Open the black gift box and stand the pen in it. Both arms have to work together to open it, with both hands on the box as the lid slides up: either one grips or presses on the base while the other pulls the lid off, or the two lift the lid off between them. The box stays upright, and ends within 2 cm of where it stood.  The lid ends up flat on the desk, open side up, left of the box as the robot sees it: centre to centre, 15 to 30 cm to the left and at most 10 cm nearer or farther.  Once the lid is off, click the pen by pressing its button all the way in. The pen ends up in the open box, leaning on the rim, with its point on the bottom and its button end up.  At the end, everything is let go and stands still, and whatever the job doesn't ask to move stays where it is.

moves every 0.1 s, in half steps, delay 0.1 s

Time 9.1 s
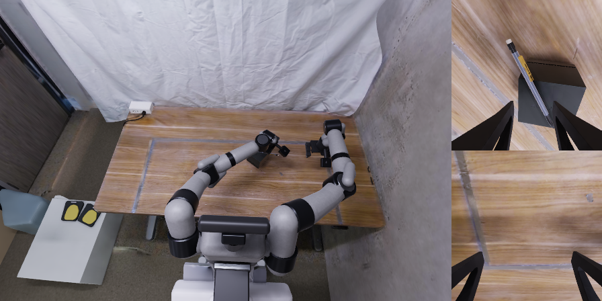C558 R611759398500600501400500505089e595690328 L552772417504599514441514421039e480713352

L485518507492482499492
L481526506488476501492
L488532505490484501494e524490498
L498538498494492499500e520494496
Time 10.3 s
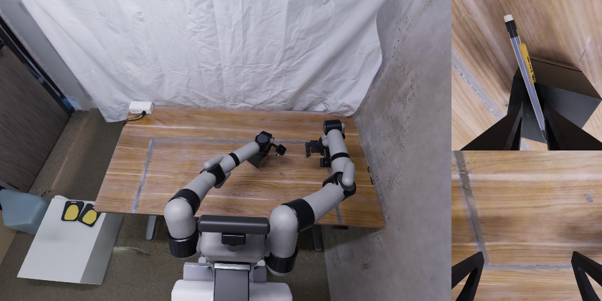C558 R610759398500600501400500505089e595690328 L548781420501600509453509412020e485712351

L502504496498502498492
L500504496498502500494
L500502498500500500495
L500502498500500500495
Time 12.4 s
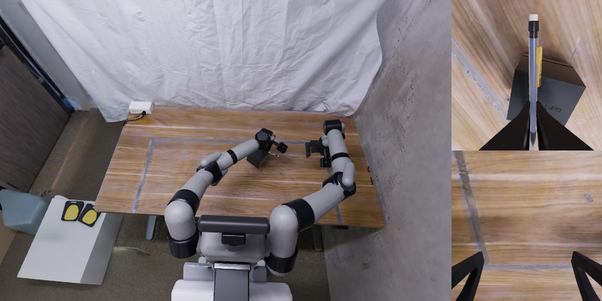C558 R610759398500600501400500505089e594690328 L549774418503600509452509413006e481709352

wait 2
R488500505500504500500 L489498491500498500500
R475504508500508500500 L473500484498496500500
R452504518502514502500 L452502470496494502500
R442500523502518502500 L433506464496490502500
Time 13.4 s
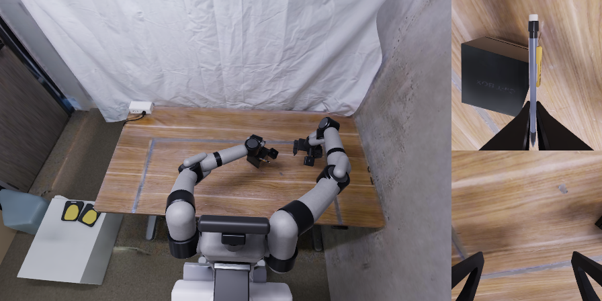C558 R594764402496600501403496525089e587684332 L533774406501600505458505409006e461710353

R460494521504512500500 L457496486500494500500
R462496519504510500500 L456502480498494502500
R454500522504516500500 L449502468498492500500
R440504523502520502500 L437502459498492500500
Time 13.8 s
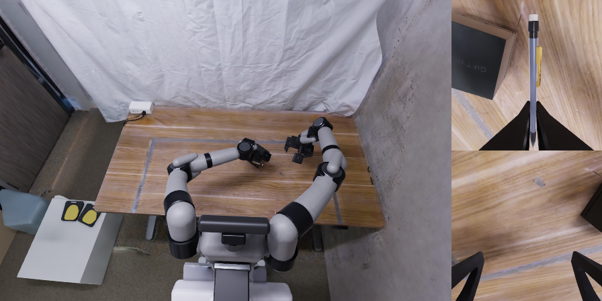C558 R586765406496600503407495537089e584682333 L524773400501600504463504407006e451707351

R452498518502508502500 L453504482500494500500e461482491
R452498518502508502500 L456508478498494500500e465482489
R446504520502516500500 L450504472500492500500
R436508521502520502500 L439506467498492500500
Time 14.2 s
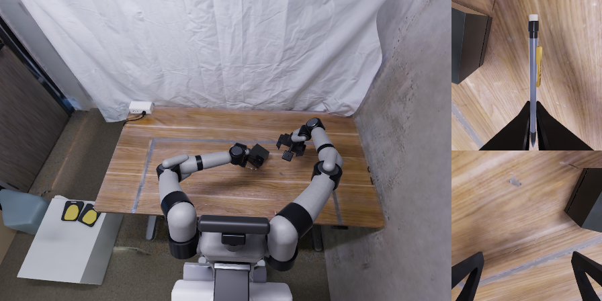C558 R576766410495600504412493547089e582681334 L514774394501600504467504406006e442705348

R426506522502516504500 L439526467498492502500
R430506522502518504500 L442538469498492500500
R434506521502518502500e500510504 L449548464496492500500
R436508517502514502500e502512504 L451552464496492500500
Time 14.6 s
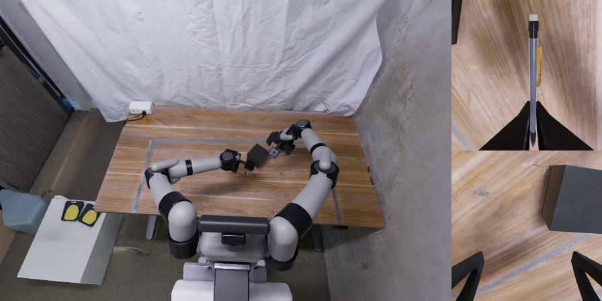C558 R563768415494600506419491558089e580682335 L503779388500600503471503404006e433705344

R441510515502512504500 L455554466496494500500
R451514512500514502500 L455558466496494500500
R467510507500508502500 L472540480
R464514501 L479536482
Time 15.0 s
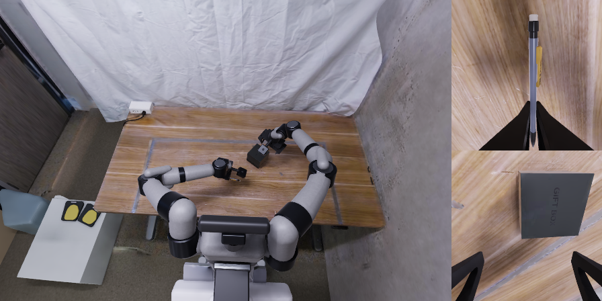C558 R553769418492599508425488565089e579684337 L494788383499600501476500403006e427709340

R470518499 L483536485500498498500
R470518499500500500500 L480542480498496500500
R474514500 L483536483
R476514500 L493528493
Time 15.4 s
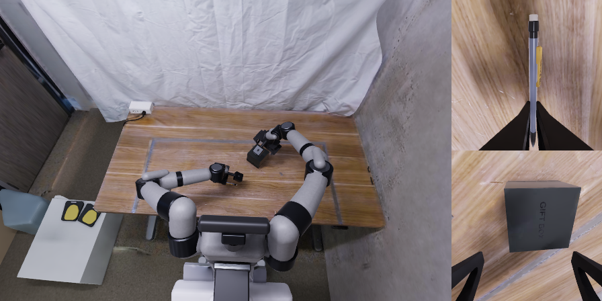C558 R549772418492599508425489565089e577685338 L491794380500600500477500403006e425712337

R478514500 L494524499
R480512500 L498526498
R484512499 L500522498
R486510499e504510500 L500520498
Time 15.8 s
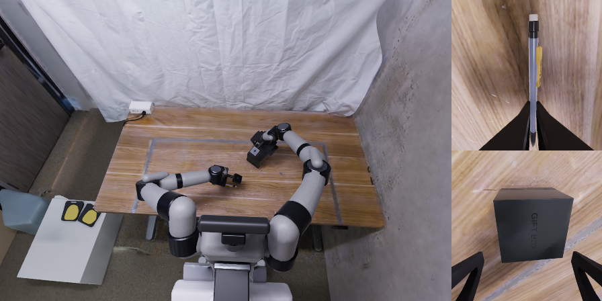C558 R545774418492599507426489566089e576686339 L490797380500600500478500402006e424713337

R490508499 L502516498
R488508499 L502516500
R494506503 L504516500
R492504503 L506516499
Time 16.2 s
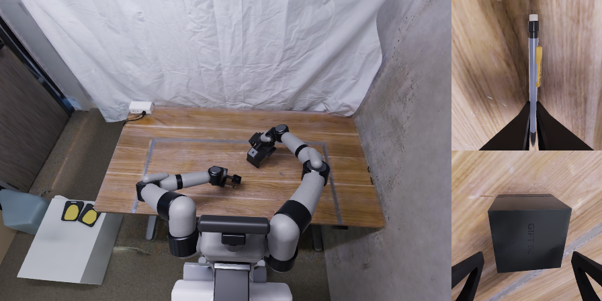C558 R544776418492599507425489565089e576688340 L489799380499600500478500402006e424714336

R490502503 L508512499
R496498504 L506508501
L506506501
L506506501
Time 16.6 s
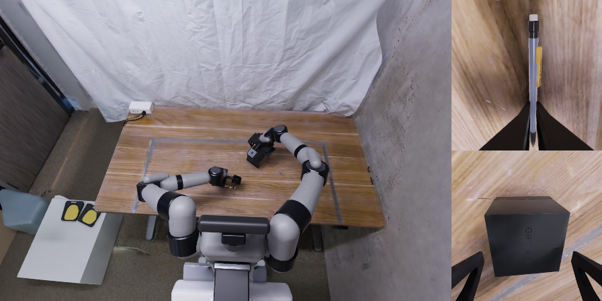C558 R543777418492599507425489565089e576688340 L490800380499600500478500402006e425715336

L504506500
L506504501
L504504498
L502504498e498510496
L500502498
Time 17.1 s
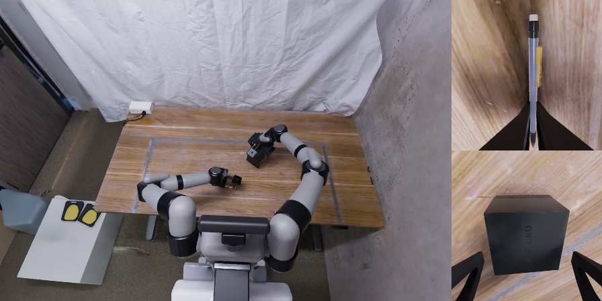C558 R543776418492599507425489565089e576688340 L490801380500600502477502403006e425716336

L501504494
L499502494
L498500496
L498502496
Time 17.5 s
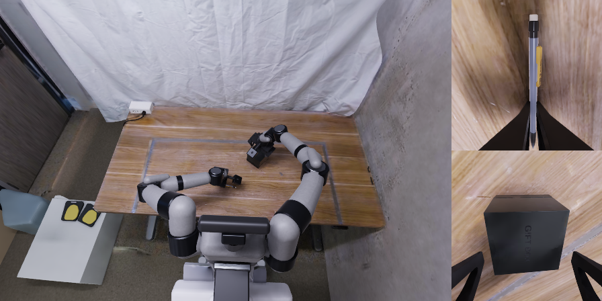C558 R543776418492599507425489565089e576688340 L491801380500600502477502403006e425716336

hold
hold
hold
R500502500 L500500498498500500520
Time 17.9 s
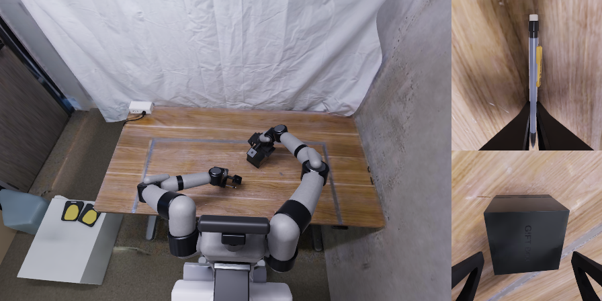C558 R543776418492599507425489565089e576688340 L490801380500600501477501403006e425717336

R500506500 L500500498498500500520
R502512500 L500490502500500498514
R500514498500502500500 L499478508
R500516500 L503466516503498492492
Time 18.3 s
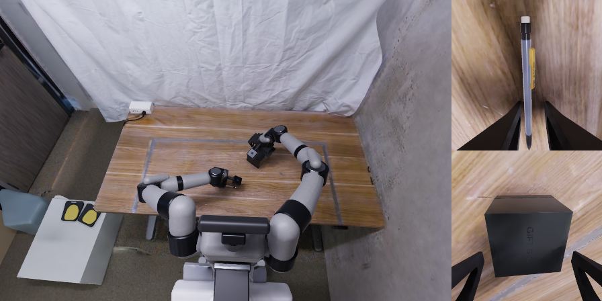C558 R543778418492599507425490566089e576689340 L491801378501600498477499403025e424716336

R500516500 L508454529503496486492
R500518500 L510462545502494476492
R502516500 L514476549501492470493
R500512500 L516490552501490466495
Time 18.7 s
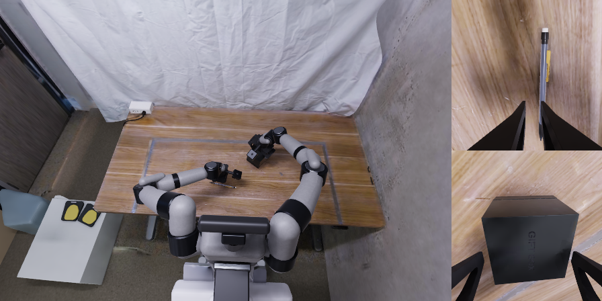C558 R544781418493599507426490566089e575691340 L494793385517599498480502402011e421717334

R498508502 L516496550499490464495
R496506504 L514496551499490464495
R494502505 L514494553499490464495
R492500505 L518492554499490464500
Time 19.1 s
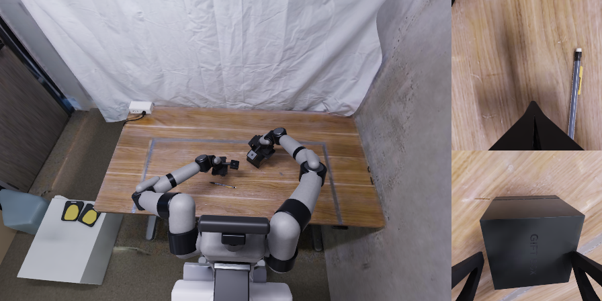C558 R544782418493599507426490566089e575692341 L498792394542591497486504401000e420724331

R492500505 L521490556499490462500
R496504504 L528488553499492460500e521552494
R498506502 L526488554499490462506e526552496
R498508502 L532496547497492462500
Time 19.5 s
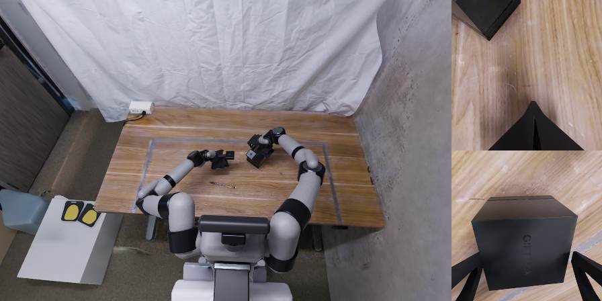C558 R543782419493599508426489566089e574692341 L502790405564576501494506400000e424732330

R498508502 L542500546497494462500
R498508502500500498500 L548502546497492462500
R496508502 L552500547497492460500
R496508500496500498500 L552500545497492462500
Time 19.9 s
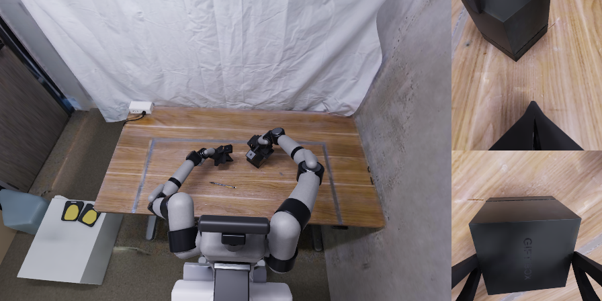C558 R542783419493599508426490566089e573693342 L509791414582557502499505400000e433741331

R498508500494500496500 L547502540499492466500
R498506498494500496500 L538496531500496474500
R498504498 L532494527500496480500
L526494528500496482500
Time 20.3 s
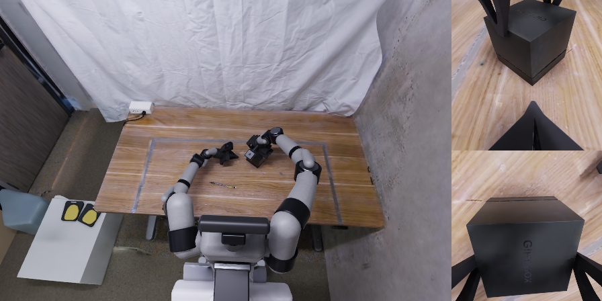C558 R542784420495600506426493567089e572694343 L516793419592540505504502400000e444745334

L522492526501496484500
L518494522501498490500
L514488521503498492500
L510486519503498492500
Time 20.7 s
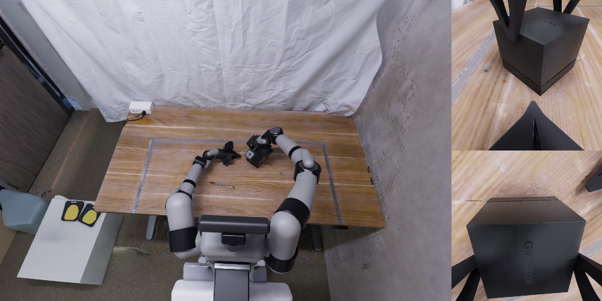C558 R542785420495600505426493567089e571694343 L520795422595532506506500400000e451746337

L510486519503498492500
L510488519502498494500
L512488519502500494500
L510486519502500494500
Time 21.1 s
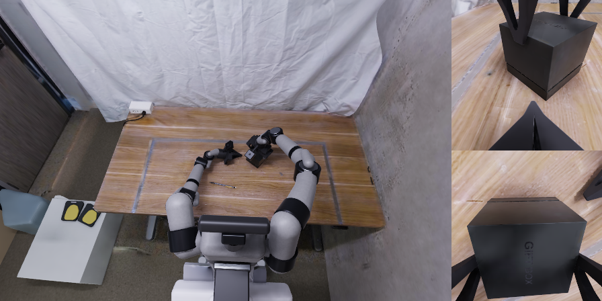C558 R542785420495600505426493567089e571694343 L521795424596527507507500400000e456744339

L509484515
L507482511
L501486510
L499488510
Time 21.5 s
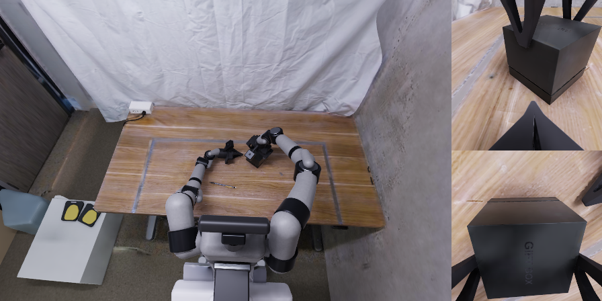C558 R542785420495600505426493567089e571694343 L522795424596526507507499400000e458743341

L499488510
L499490508
L500496504
hold
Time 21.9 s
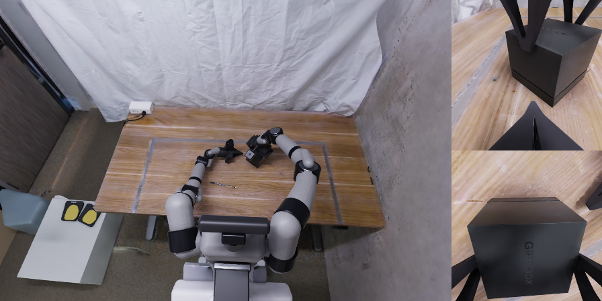C558 R542785420495600505426493567089e571694343 L522793425596526507507500400000e458742341

hold
hold
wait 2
R500502500498500498500 L506500499500500500504
R500506500 L510500499
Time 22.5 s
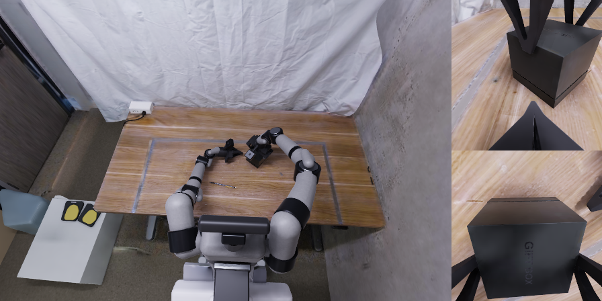C558 R542785420496600505426494567089e571694343 L522793426596526507507500400000e459742342

R498512500496500496500 L520500498
R498516500495500494500 L528498496
R496514500495498494500 L531500495
R494512499 L528498496
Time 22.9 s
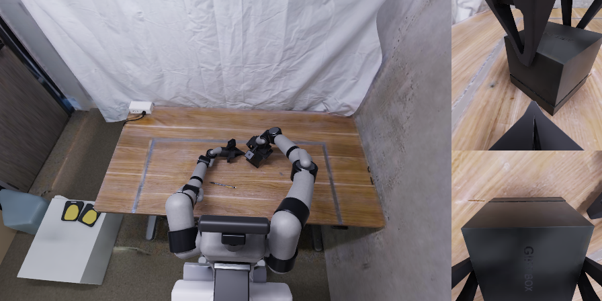C558 R543787419500600502426499567089e569696344 L526792425596526507506501400000e460742342

R496506500498500500494 L522502496
R500502500500502500494 L520506496
R498500504500500500488 L517506493
R494500505500500500494 L517504489
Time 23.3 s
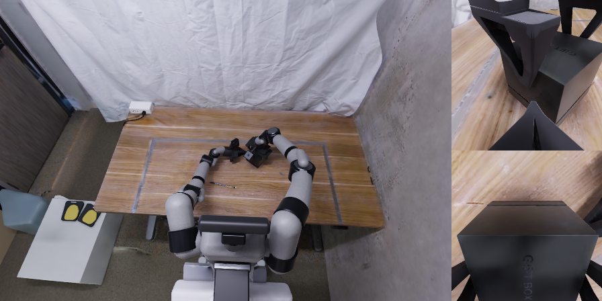C558 R542788420500600501426499567087e567697345 L530791425596526507506502400000e460743341

R491500507500500500494 L511508487
R485500509500500500494 L509506485
R487500507500500500504 L509508485
R488500503 L509508485
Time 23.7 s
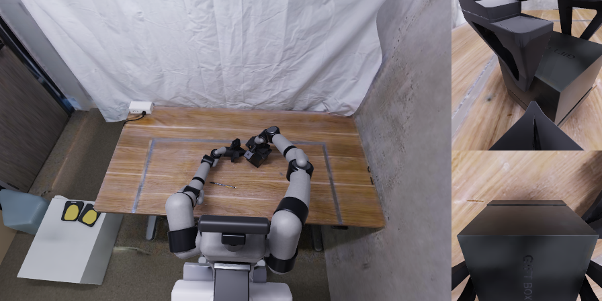C558 R542788420502600499425502566087e566697346 L530791425596526509509502400000e459744340

R488496503 L509504485
R488492503 L509500485
R492482503 L511488485
R492470503 L511478487
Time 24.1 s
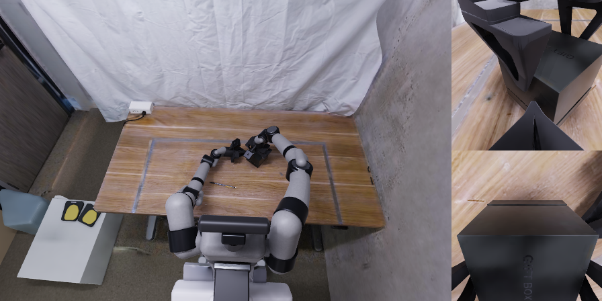C558 R542788420502600499425502566087e566696346 L530791424596527509509501400000e457745339

R492462505 L511468491
R491458507 L511466491
R491460507 L511468489
R490460505e517484493 L511470487
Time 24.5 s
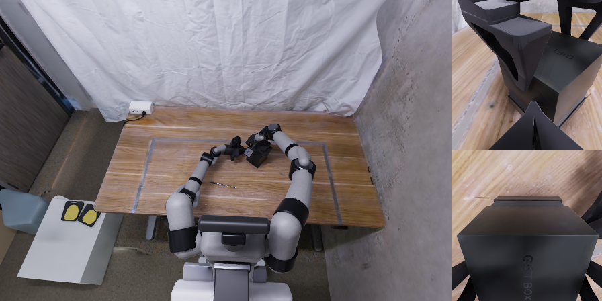C558 R542781420502600499425502567087e568693345 L530784425596527509509501400000e454745338

R490460505e519486492 L511470487
R492460505 L511468489e491510487
R492464503 L511468489e493510489
R492462505 L511468489
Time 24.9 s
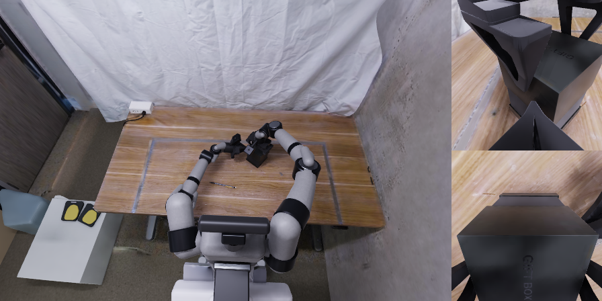C558 R542775420502600499425503566087e570691343 L530778424596527509509501400000e451746336

R490470505 L509476489
R490478503 L509484489
R492486503 L511492489
R492490503 L511496489
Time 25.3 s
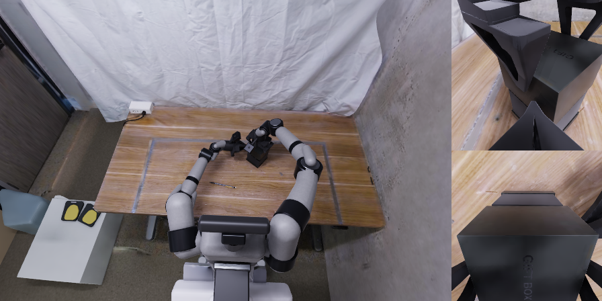C558 R542772420502600499425502566087e571689343 L530775424596527509509502400000e450746336

R492492503 L511500487
R492492503 L511500487
R492492503 L511500487
R492492505 L511498491
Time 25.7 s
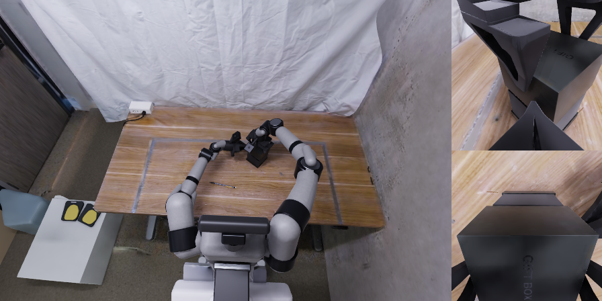C558 R542772420502600499425503566087e571689343 L530775424596527509509501400000e450746336

R492492505 L509500491
R492492505 L509500491
R492494505 L509500493
R491494507 L509500493
R491494507 L509500493
R492494505 L509500493
R490494505 L509500493
R490494505 L509500493
R492494505 L509500493
R492494505 L509500493
R492486503501502508500 L501498494
R494478501499506512500 L492496495
R499464494494510524500 L472494500
R501454488491512529500 L451496504
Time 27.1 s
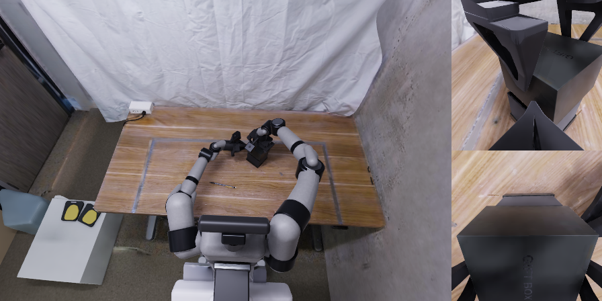C558 R542769418495600496428499570087e574688342 L530772424597524507507501400000e448746336

R505460482491514533500 L437502509
R514476473487514531500 L433498514
R519488467485516533500 L444496517
R519496463483516533500 L461496515
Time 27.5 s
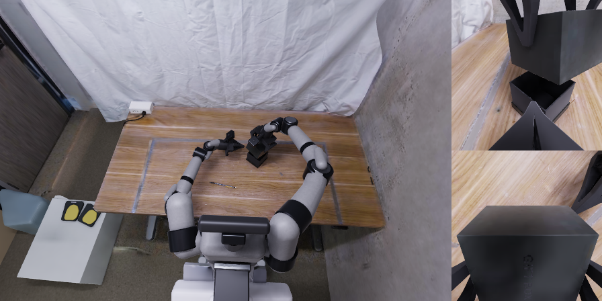C558 R541761415469595492438487577087e580688338 L521772424597525506506500400000e445745335

R517496463483514533500 L478496504502498500538
R517492465483514531500 L484494499502498498538
R515496469483514531500e538528475 L491490483500498496528
R512500473483516533500e536534477 L497492470499500494508
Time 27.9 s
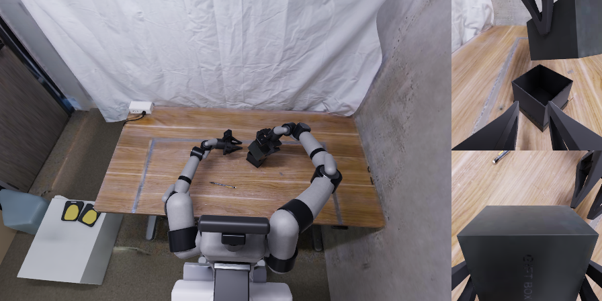C558 R543759410447584487450482585087e586691334 L520768422597523505504502400037e443746333

R512506475483516533500 L497500462499500494500
R514510475483514531500 L499502462499498494500
R512506479485514533500 L501500462499498494500
R512504481485516533500 L501496462499500494500
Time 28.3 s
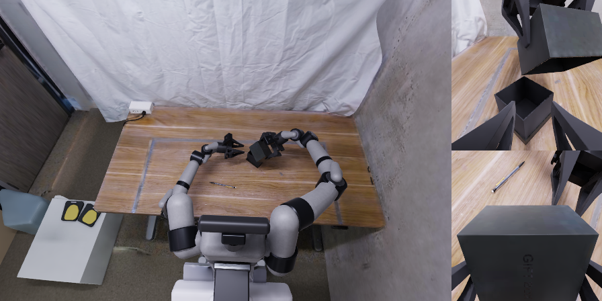C558 R543758406427567486465480591087e591697330 L523765413599517502501502400037e439749328

R514508479483516531500 L499496462498500496500
R514508479483514531500 L499496462498498496500e491524463
R510502479485514533500 L501496462499498494500e493524461
R508502479485514533500 L501498464499498492500
